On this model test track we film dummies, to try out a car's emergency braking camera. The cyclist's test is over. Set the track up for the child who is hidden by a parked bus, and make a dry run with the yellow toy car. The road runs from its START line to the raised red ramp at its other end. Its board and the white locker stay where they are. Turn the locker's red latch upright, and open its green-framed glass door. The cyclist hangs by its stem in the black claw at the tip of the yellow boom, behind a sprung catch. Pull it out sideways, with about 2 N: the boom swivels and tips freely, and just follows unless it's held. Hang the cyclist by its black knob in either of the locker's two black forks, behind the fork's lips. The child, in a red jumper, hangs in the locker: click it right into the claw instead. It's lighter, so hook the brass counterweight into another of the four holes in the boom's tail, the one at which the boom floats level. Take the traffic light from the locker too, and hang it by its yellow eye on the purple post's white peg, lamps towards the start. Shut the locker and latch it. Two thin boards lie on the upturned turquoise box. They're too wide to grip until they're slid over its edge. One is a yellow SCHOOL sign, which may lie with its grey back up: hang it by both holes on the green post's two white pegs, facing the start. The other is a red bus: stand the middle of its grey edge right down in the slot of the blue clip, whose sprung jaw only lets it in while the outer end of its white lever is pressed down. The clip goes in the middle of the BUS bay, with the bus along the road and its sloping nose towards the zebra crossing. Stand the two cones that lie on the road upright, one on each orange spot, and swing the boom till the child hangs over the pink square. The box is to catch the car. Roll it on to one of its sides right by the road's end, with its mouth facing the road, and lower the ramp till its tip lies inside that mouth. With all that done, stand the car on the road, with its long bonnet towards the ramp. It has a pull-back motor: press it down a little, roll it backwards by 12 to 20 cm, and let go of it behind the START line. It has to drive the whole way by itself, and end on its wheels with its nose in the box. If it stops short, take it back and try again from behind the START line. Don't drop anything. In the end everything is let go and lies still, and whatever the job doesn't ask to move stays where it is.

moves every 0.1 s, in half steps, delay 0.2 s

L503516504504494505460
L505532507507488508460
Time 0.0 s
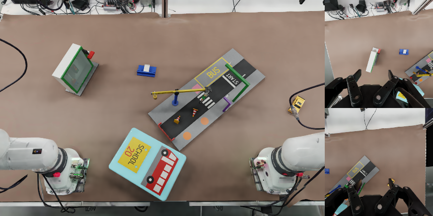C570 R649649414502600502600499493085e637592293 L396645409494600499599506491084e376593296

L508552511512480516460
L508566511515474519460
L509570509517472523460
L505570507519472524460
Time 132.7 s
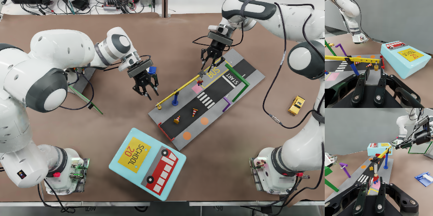C570 R555726385457550425413501550030e627633342 L488721344550550429418501442036e409610312

R485500460508500489500
R490498456507500490500
R492500457507502492500
R498500462506502494500
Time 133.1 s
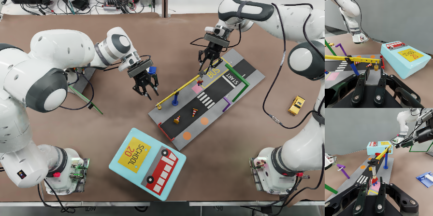C570 R551726382460554426413503549030e625630340 L488721344550550429419500442036e409610312

R499500465505502496500
R498500470
R497500471
R495500472
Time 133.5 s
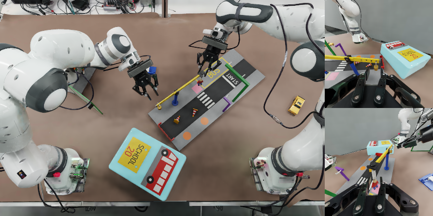C570 R550726378461555426413504549030e625627338 L487722344550550429418500442036e409610312

R493500471
R494498474
R496498477
R498496483
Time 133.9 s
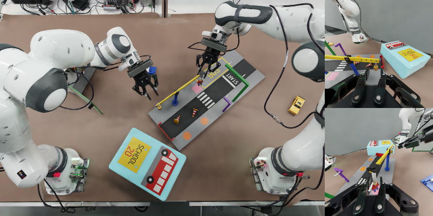C570 R549726376462555426413504549030e624626337 L487722344550550429418500442036e409610312

R500496487
R501496489
R501498489
R501496489
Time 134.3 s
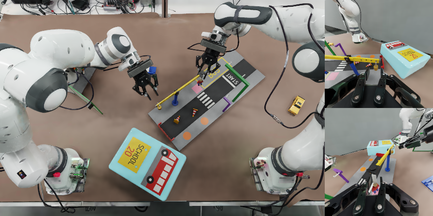C570 R548726375462556426413505549030e624625337 L487722344550550429418500442036e409610312

R501496489
R504498493
R504500497
hold
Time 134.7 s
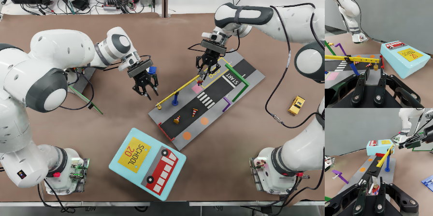C570 R548725373461557427414505550030e624623335 L487722344550550429418500442036e409610312

R498504504
R496504503
R495504502
R495502502
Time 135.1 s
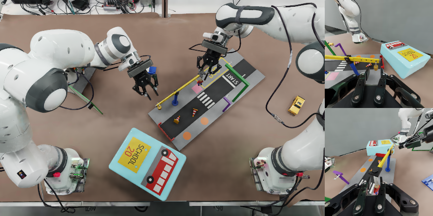C570 R549725373461557428414505551030e624622335 L487721344550550429418500442036e409610312

R496502503
R498502504
R500502504
R500502504
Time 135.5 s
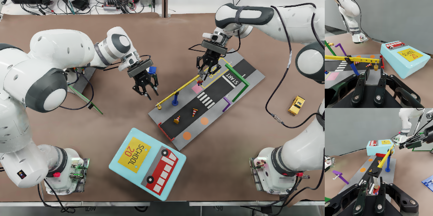C570 R549726373461557428414504550030e624622335 L487721344550550429418500442036e409610312

R498502504
R498502504
R498502504499500502470
R498502504499500502470
R498502504499500502470
R498500504500500500486
R498500504500500500488
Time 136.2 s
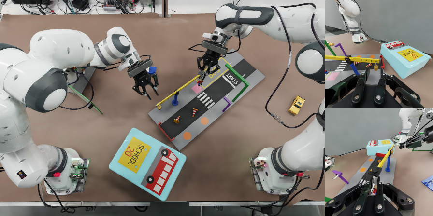C570 R549726373461557428414504550012e624622335 L487721344550550429418500442036e409610312

R498498504500500500488
R499498502500500500488
hold
hold
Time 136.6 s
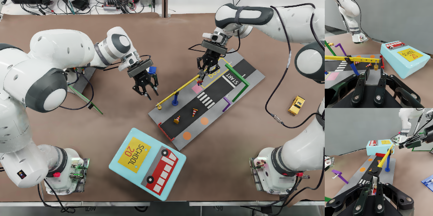C570 R548726374460557428414504550012e624623335 L487721344550550429418500442036e409610312

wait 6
R500506496497500501490
R500514496495500504490
R501522494494500506490
R500528496493500510490
R500528496494500511490
R499524497494502511490
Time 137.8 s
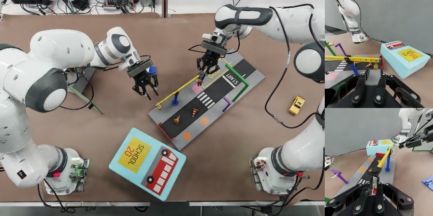C570 R548728373460555427413504550012e624624336 L487721344550550429418500442036e409610312

R498518499494502511490
R498514499495502509490
R497514501496500507490
R497508501499500506490
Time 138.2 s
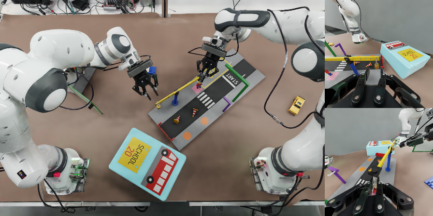C570 R548732372458552425414502550012e625627338 L487721344550550429418500442036e409610312

R498508499
R500510500
R500508500
R500506500
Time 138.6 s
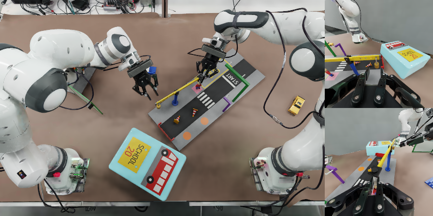C570 R548734372458551425413502550012e625628339 L487721344550550429418500442036e409610312

R500504500
R500504500
R500504500
R500504500
R500504500
R500504500
R502504501
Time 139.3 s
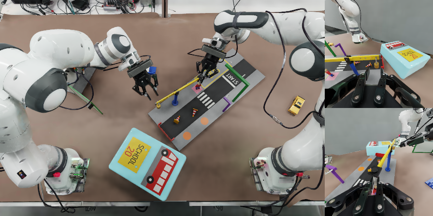C570 R548734372457550425413501550012e625629339 L487721344550550429418500442036e409610312

R502504501
R502504501
R503504499
R503504499
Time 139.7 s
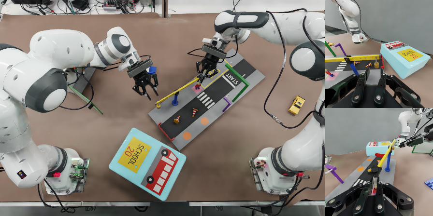C570 R548734372456550425413500550012e625629340 L487721344550550429418500442036e409610312

R503504499 L509510487
R503504499 L517518473
R503504499 L519518474
R503504499 L522522471
R503504499 L524520477
R503504499 L525518479
R503504499 L524514486500496496500
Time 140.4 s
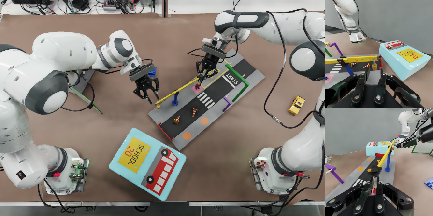C570 R548734372456550425413500550012e625629340 L489724339547551428417498444036e410610311

R503504499 L525512488500494496500
R503504499 L524510493500494496500
R503504499 L524512493500494496500
R503504499 L523510496501494494500
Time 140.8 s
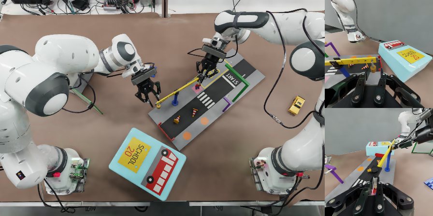C570 R548734372456550425413500550012e625629340 L490726336547551428417498445036e411610310

R503504499 L523510496501494494500
R503504499 L523512495501494494500
R503504499 L523510496499494493500
R503504499 L521508500499494493500
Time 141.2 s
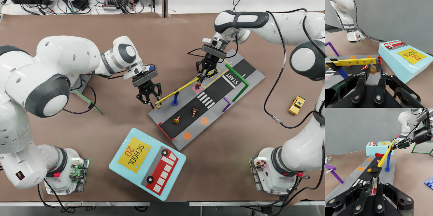C570 R548734372456550425414500550012e625629340 L491727334547551428417498445036e412610310

R503504499 L519506503501494494500
R503504499 L517506507501496494500
R503504499 L517506507501496494500
R503504499 L513506505500496496500
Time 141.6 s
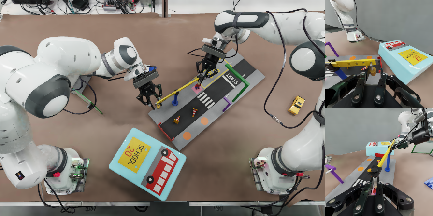C570 R548734372456550425414500550012e625629340 L492727333547551428417498444036e412610309

R503504499 L508508502
R503504499 L504508502
R503504499 L502506501
R503504499 L501506503
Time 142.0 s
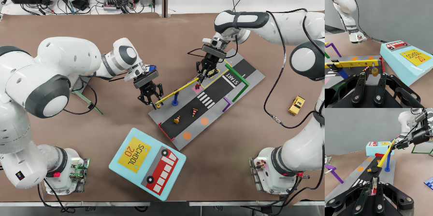C570 R548734372456550425414500550012e625629340 L493727334550550429418500442036e412610309

R503504499 L503504504
R503504499 L503504504
R503504499 L503502504
R503504499 L503500504
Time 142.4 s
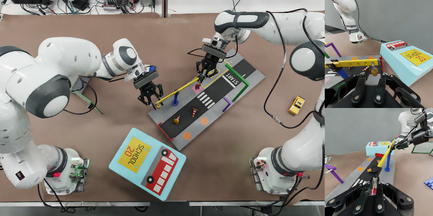C570 R548734372456550425414500550012e625629340 L493728334550550429418500442036e412611309

R503504499 L503500504
R503504499 L503498504
R503504499 L503498504
R503504499 L503500504
R503504499
R503504499
R503504499
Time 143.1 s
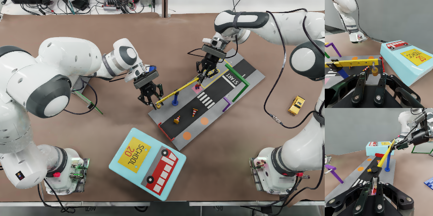C570 R548734372456550425414500550012e625629340 L494728334550550429418500442036e412611310

R503504499
R503504499
R503504499
R503504499
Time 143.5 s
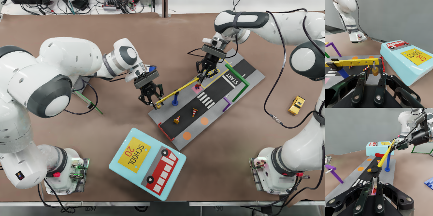C570 R548734372456550425414500550012e625629340 L494728334550550429418500442036e413611310

R503504499 L498498499500500500464
R503504499 L498498499500500500464
R503504499 L498498499500500500464
R503504499 L498498499500500500479
R503504499 L498498499500500500480
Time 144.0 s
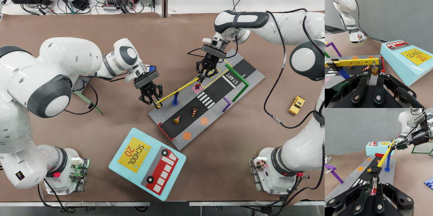C570 R548734372456550425414500550012e625629340 L494728334550550429418500442020e413611310

R503504499 L498498499500500500480
R503504499 L498498499500500500480
R503504499
R503504499
R503504499
R503504499
R503504499
R503504499
R503504499
R503504499
R503504499
R503504499
R503504499
R503504499
R503504499
R503504499
R503504499
R503504499
R503504499
R503504499 L499496497496500503490
R503504499 L497494496493500505490
R503504499 L497492496490500506490
R503504499 L497492496488500509490
R503504499 L496492495487502511490
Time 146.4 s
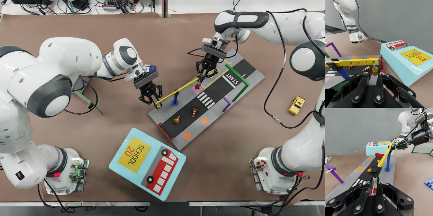C570 R548734372456550425414500550012e625629340 L493728334550549429419498442020e413611310

R503504499 L496492495487502511490
R503504499 L496498498491504509490
R504504497 L496498498492504507490
R504504497 L497498501493506505490
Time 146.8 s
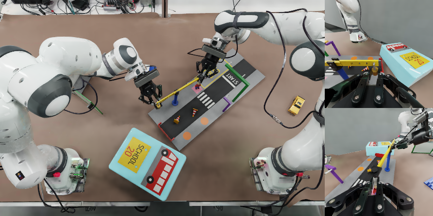C570 R548734372456550425414500550012e625629340 L493727333549548428420493441020e413611310

R504504497 L497498501494506503490
R504504497 L497498501495506504490
R504504497 L497498501496506503490
R504504497
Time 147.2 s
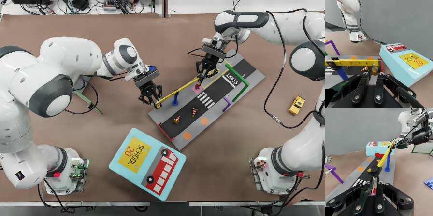C570 R548734372456550425414500550012e625629340 L493727333548548426419491442020e413612310

R504504497
R504504497
R504504497
R503504499
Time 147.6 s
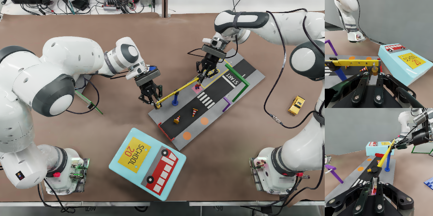C570 R548734372456550425414500550012e625629340 L493727333546547425418490444020e414613311

R503504499
R503504499
R503504499 L498500504
R503504499 L497500505
R503504499 L496500507
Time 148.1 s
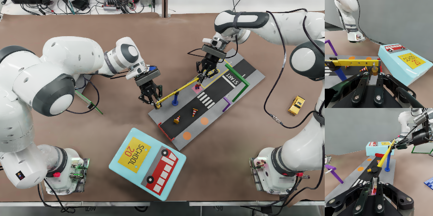C570 R548734372456549425414500550012e626629340 L493727333546547425418490444020e414613311

R503504499 L496500507
R503504499 L495500509
R503504499 L495500509
R503504499 L495500509
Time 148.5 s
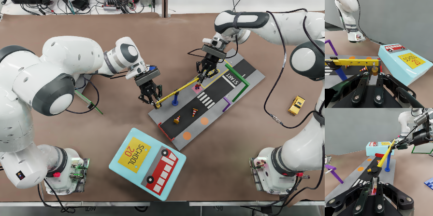C570 R548734372456549425414500550012e626629340 L492727334546547425418490443020e413613312

R503504499 L495500509
R503504499 L495500509
R503504499 L495500509
R503504499 L495500509
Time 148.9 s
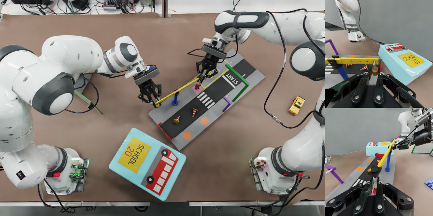C570 R548734372456549425414500550012e626629340 L492727335547547425418490443020e413613312

R503504499 L495500509
R502504501 L493500512
R502504501 L490500515
R502504501 L487502520
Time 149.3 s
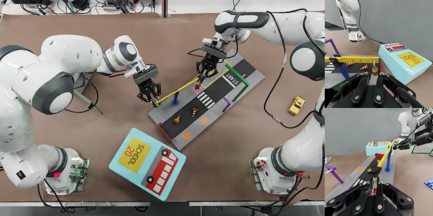C570 R548734372456549425414500550012e626629340 L491727336547547425419490443020e413613313

R502504501 L486510522
R502504501 L492516514
R503504499 L499518506
R502504501 L504520502
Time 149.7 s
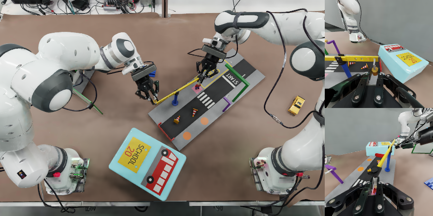C570 R548734372456549425414500550012e626629340 L488724339547546425419490443020e412613314

R503504499 L505520498
R503504499 L515522506
R503504499 L526522512
R503504499 L534520521
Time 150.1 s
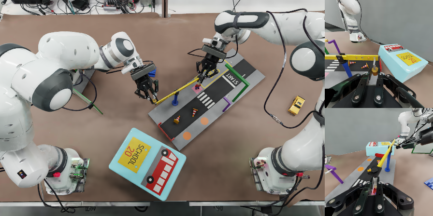C570 R548734372456549425414500550012e626629340 L488725339547546425419489443020e412614314

R503504499 L538516523
R503504499 L532510520
R503504499 L530506516
R503504499 L529502514
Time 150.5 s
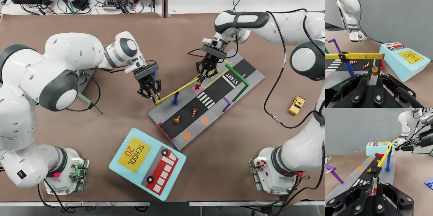C570 R548734372456549425414500550012e626629340 L492728342546547425417491444020e414617316

R503504499 L528500511
R503504499 L528500511
R503504499 L527500505497496501490
R503504499 L527500501497494501490
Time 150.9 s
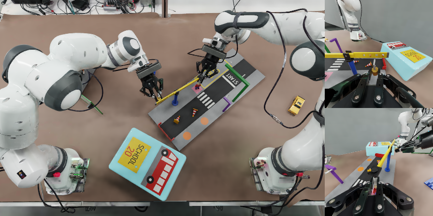C570 R548734372456549425414500550012e626629340 L494728344545548425417491445020e416619317

R503504499 L525498496497494501490
R503504499 L523498492496494500490
R503504499 L521496495496494500490
R503504499 L520496497497494501490
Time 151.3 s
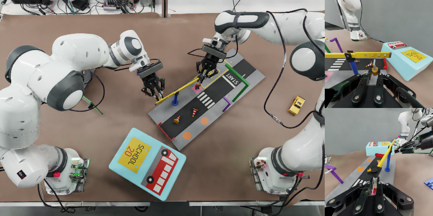C570 R548734372456549425414500550012e626629340 L496729344544548424417490445020e417620317

R503504499 L518496501498494499490
R503504499 L518496501498494499490
R503504499 L516496500498494499490
R503504499 L516496500498494499490
R503504499 L513498500
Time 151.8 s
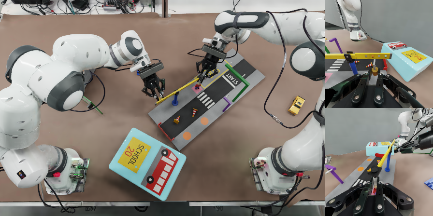C570 R548734372456549425414500550012e626629340 L496728343545548424417490445020e417620317

R503504499 L508500502
R503504499 L504502502
R503504499 L501504503
R503504499 L501504503
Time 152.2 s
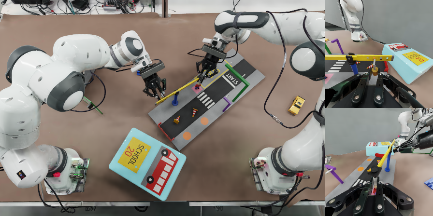C570 R548734372456549425414500550012e626629340 L498728343546547425418490444020e417620317

R503504499
R503504499
R503504499
R503504499
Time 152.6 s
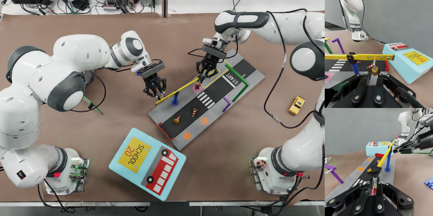C570 R548734372456549425414500550012e626629340 L498728343546547425418490443020e417620317

R503504499
R503504499 L501500498
R503504499 L502500496
R503504499 L505500496501498498490
R503504499 L505500496
R503504499 L504500493
R503504499 L500500491
R503504499 L499500490
R503504499 L498500492
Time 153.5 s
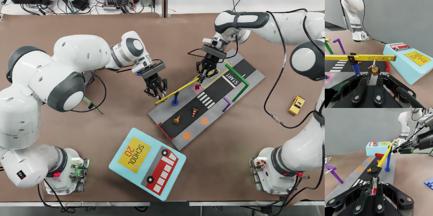C570 R548734372456549425414500550012e626629340 L499728343547547426419491442020e417620317

R503504499 L498500492
R503504499 L497500489
R503504499 L497500489
R503504499 L497500489
R503504499 L499498490
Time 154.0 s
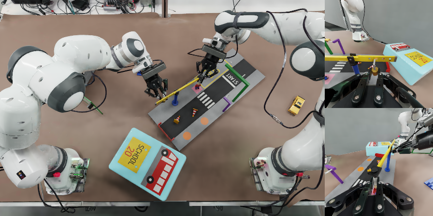C570 R548734372456549425414500550012e626629340 L500729343547547426419491443020e418620316

R503504499 L499498490
R503504499 L498496492
R503504499 L498496492
R503504499 L498496492
R503504499 L498496492
R503504499 L498496492
R503504499 L498494492
R503504499 L498494492
R504504497 L497494494
R504504497 L497494494
